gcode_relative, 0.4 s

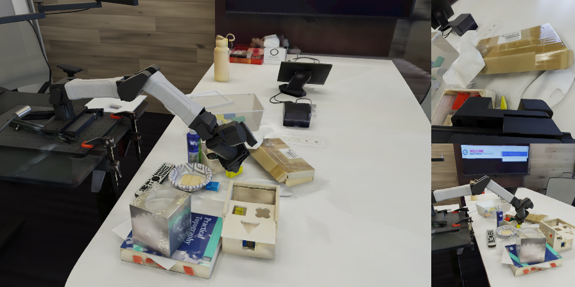R 599 18 28, 48 54 -69, 51 -81 -28, 14. Camera 704 -1005 726, -14 85 -50, 99 16 0

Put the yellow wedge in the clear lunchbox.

G91 G1 X1.8 Y3.6 Z51.3 A-0.4 B-2.3 C-1.0 S0.0
